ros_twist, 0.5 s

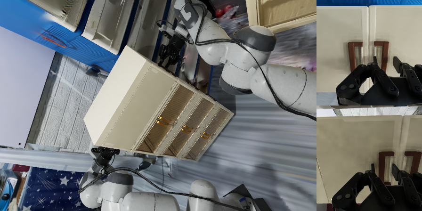R 649 70 727, -25 97 -1, -2 -2 -100, 42. L 526 547 731, 22 -98 1, -1 1 100, 42. Camera -139 -144 1373, 64 36 -67, -35 -64 -68

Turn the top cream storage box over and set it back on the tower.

right_twist: {linear: {x: 0.000, y: -0.001, z: -0.001}, angular: {x: -0.01, y: 0.00, z: 0.01}}
right_gripper: {position: 0.000}
left_twist: {linear: {x: 0.000, y: -0.001, z: 0.000}, angular: {x: -0.01, y: 0.00, z: -0.01}}
left_gripper: {position: 0.000}
